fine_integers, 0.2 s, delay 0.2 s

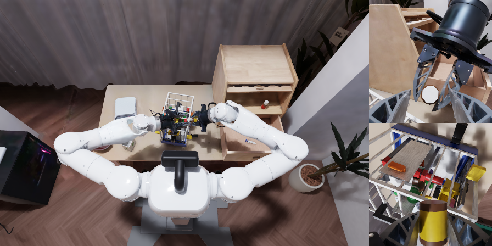R 398 -59 253, 27 58 -77, -95 2 -32, 28. L 381 -27 288, 31 -90 -29, -94 -33 2, 44. Camera -173 -10 1274, 48 -1 -88, 1 -100 1
39808,-5916,25279,-18189,16617,2711,2828,38096,-2681,28816,17073,-11878,12458,4439

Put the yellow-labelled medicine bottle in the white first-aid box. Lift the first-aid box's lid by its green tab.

39808,-5916,25279,-18196,16608,2714,0,38438,-3091,28633,17092,-11857,12487,4550
